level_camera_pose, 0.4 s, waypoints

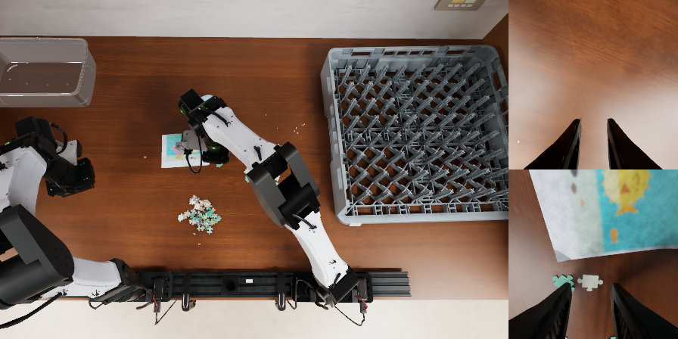R -87 866 321, 0 100 1, 8 -1 100, 35. L -423 814 214, -1 100 0, 94 1 34, 24. Camera 885, 1 95 30, 100 -1 0
R478716330500600501508499600035 L394703303499600500594501534024

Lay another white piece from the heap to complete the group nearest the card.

R475709330498600504507496600035 L394703303499600500594501534023
